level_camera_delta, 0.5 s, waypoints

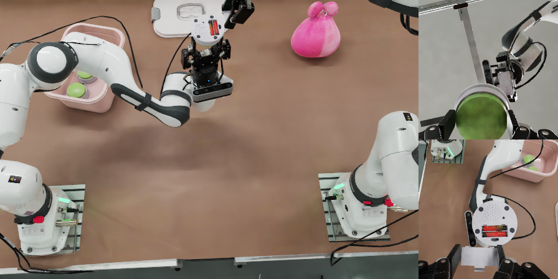R 40 632 579, -33 94 -7, -9 4 100, 48. L -11 725 592, 5 -100 0, 95 5 30, 66. Camera 1195, -1 92 39, 100 1 0

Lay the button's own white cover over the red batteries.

R464544514506494497459 L501508501498500499461
